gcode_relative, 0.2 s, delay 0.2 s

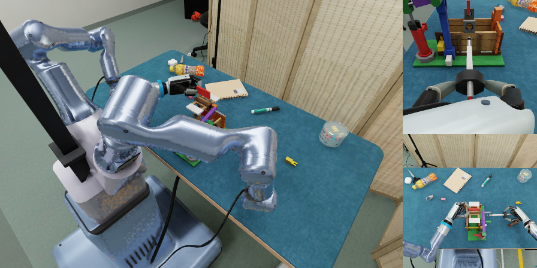R 404 -259 101, -3 90 -44, 100 3 0, 39, tips -6 67 134, -4 128 142, -12 86 85, -30 85 81, -49 91 78. L 395 -14 237, 4 -100 1, 100 4 0, 6, tips -8 79 131, -6 111 137, 5 86 86, 23 87 81, 41 93 79. Camera -130 -521 780, 49 47 -73, 68 -73 0

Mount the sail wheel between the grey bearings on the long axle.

T1 G91 G1 X-0.2 Y-1.5 Z-0.6 A0.0 B0.0 C0.0 S0.0
T2 G91 G1 X-0.3 Y-0.2 Z-0.1 A0.0 B0.0 C0.0 S0.0
